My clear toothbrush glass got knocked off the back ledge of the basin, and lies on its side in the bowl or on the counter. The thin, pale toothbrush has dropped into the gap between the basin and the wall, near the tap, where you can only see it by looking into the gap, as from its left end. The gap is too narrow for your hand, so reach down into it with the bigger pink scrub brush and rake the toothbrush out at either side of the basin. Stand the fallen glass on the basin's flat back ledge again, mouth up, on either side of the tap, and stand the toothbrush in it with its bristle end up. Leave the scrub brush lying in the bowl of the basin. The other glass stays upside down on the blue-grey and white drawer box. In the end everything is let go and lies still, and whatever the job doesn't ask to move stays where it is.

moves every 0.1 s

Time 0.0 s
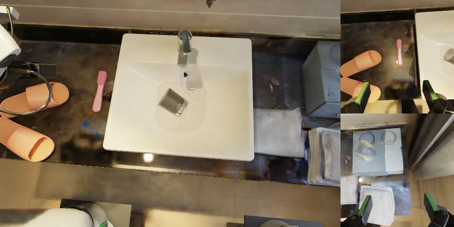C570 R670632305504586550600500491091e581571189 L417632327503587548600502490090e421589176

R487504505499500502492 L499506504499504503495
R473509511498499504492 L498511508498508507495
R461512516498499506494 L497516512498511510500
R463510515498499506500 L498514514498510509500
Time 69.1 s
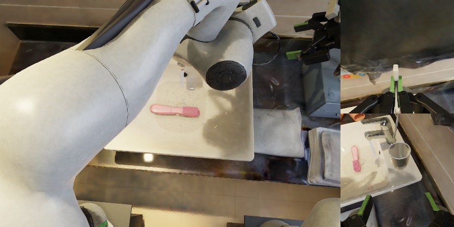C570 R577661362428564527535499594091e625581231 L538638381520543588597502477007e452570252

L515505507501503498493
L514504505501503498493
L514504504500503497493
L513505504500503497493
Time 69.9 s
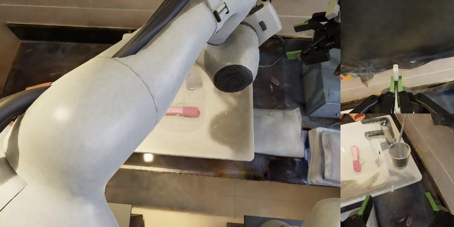C570 R577661362428564527535499594091e625581231 L542641382520541589597503477007e458573251

L504499503499503497493
L503499503499503497493
L503499503
L503500502
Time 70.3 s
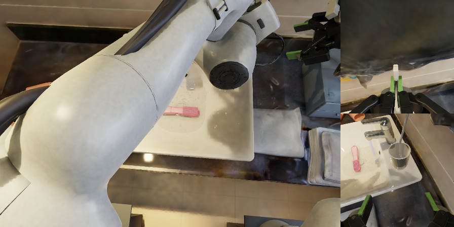C570 R577661362428564527535499594091e625581231 L542641383523542588597501475007e459573252

L502500501
hold
hold
hold
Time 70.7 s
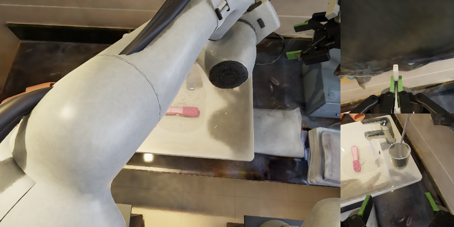C570 R577661362428564527535499594091e625581231 L543641383523541588597500474007e460574252

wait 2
L499513498
L498527497
L498538496
L498542496
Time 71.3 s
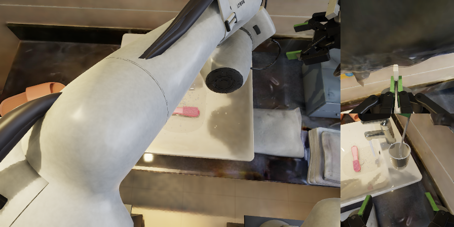C570 R577661362428564527535499594091e625581231 L542647383524541588596500473007e462575252

L499536496
L500530496
L500523496e512507498
L500518496e509506499
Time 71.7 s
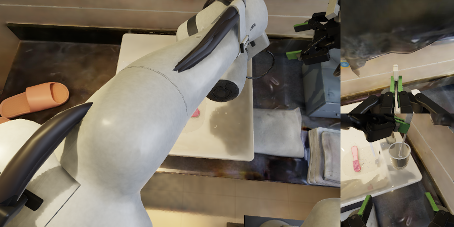C570 R577661362428564527535499594091e625581231 L542656382523541588597501474007e467578252

L501514496
L501508497
L502507497
L502507496
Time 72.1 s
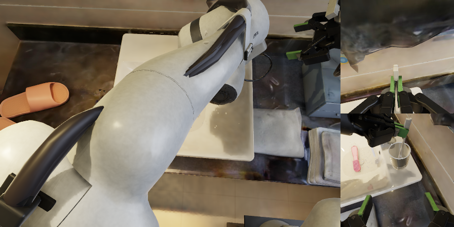C570 R577661362428564527535499594091e625581231 L541659382523542588597501474007e469579252

L502508495
L502510495
L503508495
L502506496
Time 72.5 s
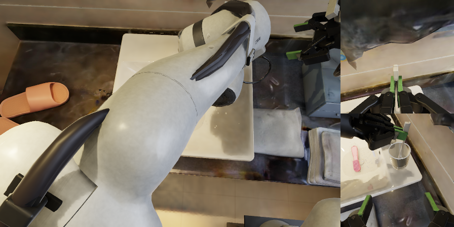C570 R577661362428564527535499594091e625581231 L541661382523542588597501474007e470580252

L502503497
L501501497
L502500497
L502500497
L501500498
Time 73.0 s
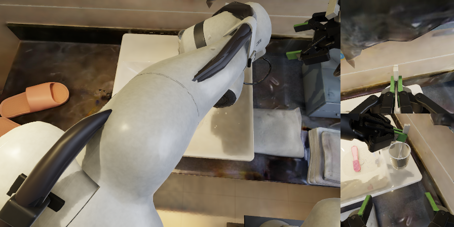C570 R577661362428564527535499594091e625581231 L542662381524542588596501474007e470580251

hold
L499498500
L499497500
L499497500
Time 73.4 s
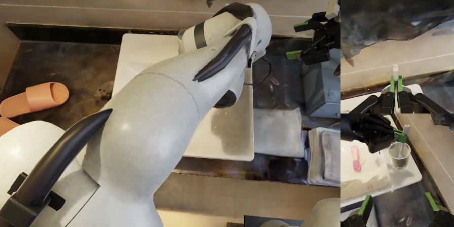C570 R577661362428564527535499594091e625581231 L542663381524542588597501474007e470580252

L499497499
L499498499
L499499499
L498500499
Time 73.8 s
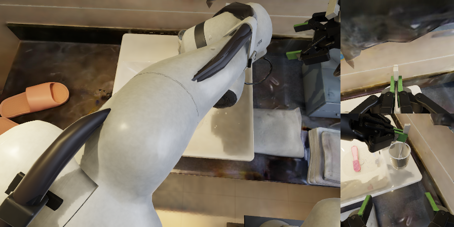C570 R577661362428564527535499594091e625581231 L542662381524541588597500474007e470580252

L498501499
L498501499500500501540
L499501499500500501540
L500501499500500501540
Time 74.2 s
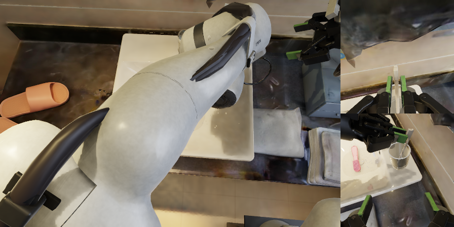C570 R577661362428564527535499594091e625581231 L542662381523541588597500474023e470580252

L500500499500500501532
L500500499500500501522
L500500500500500501513
hold
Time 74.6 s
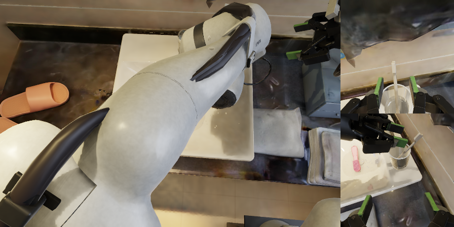C570 R577661362428564527535499594091e625581231 L542662381523542588597500474050e470580252

hold
hold
hold
hold
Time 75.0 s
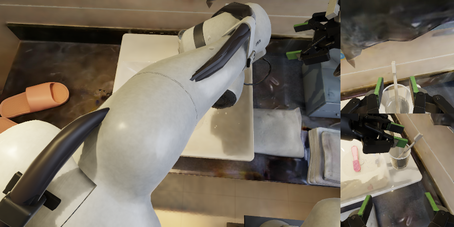C570 R577661362428564527535499594091e625581231 L542662381523542588597501474049e470580252

hold
hold
hold
L497489486
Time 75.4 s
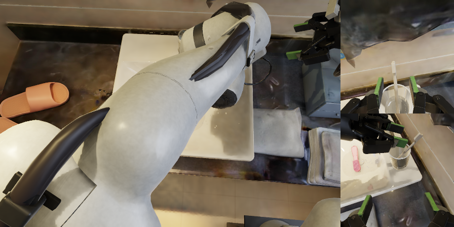C570 R577661362428564527535499594091e625581231 L542662381523542588597501474049e469579251

L495478472
L492468459
L489464452
L486464449
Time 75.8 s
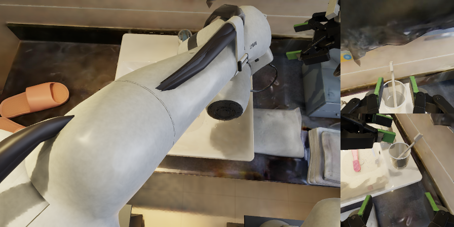C570 R577661362428564527535499594091e625581231 L542653372522539589597502475049e459573247

L483467448
L485479461497501499500
L488489475496501499500
L491496488497501499500
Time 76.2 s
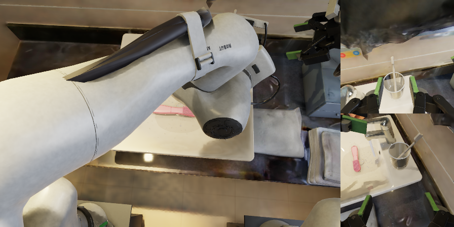C570 R577661362428564527535499594091e625581231 L539646361522540589597502475049e441566249

L495498497
L499498500
L502497501
L503496502
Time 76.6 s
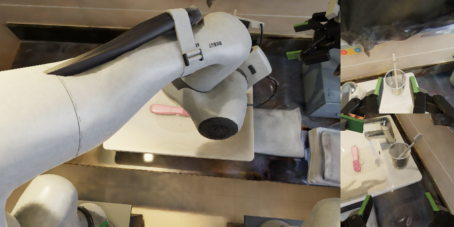C570 R577661362428564527535499594091e625581231 L537647360523542588597501474049e436566251

L503496502
L502496503
L501496503
L502496503
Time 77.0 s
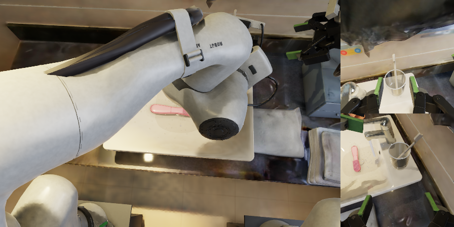C570 R577661362428564527535499594091e625581231 L537646360523542588597501475049e437566251

L502497502
L502498501
hold
hold
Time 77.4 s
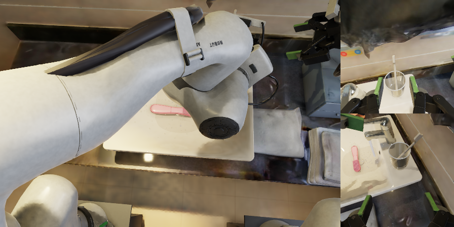C570 R577661362428564527535499594091e625581231 L537646360523542588597501475049e437566251

hold
hold
hold
hold
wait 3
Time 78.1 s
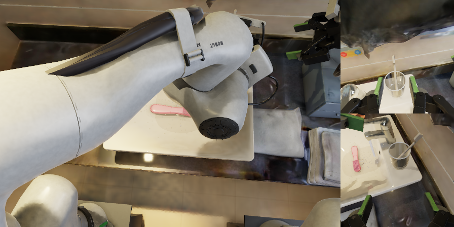C570 R577661362428564527535499594091e625581231 L538646360523541588597501474049e437566251

hold
hold
hold
hold
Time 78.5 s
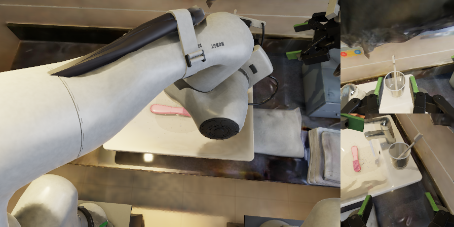C570 R577661362428564527535499594091e625581231 L538646360523541588597501475049e437566250

hold
hold
hold
hold
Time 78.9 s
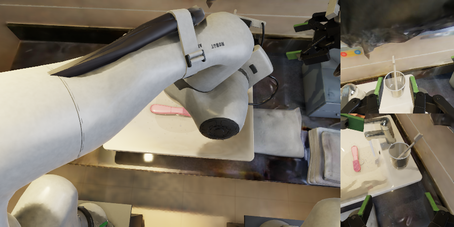C570 R577661362428564527535499594091e625581231 L538646360523541588597501475049e437566250

done
